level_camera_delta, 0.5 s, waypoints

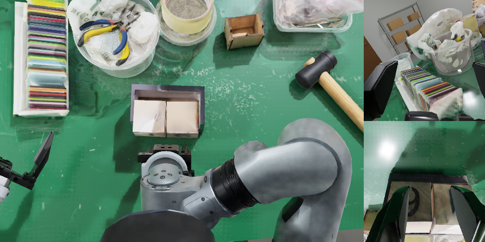R -12 684 74, 2 91 41, -100 1 1, 41. L -226 617 106, 50 -9 86, 80 43 -42, 81. Camera 746, 2 98 18, 100 -2 0

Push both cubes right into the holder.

R500501509501500499499 L500500500500500500501
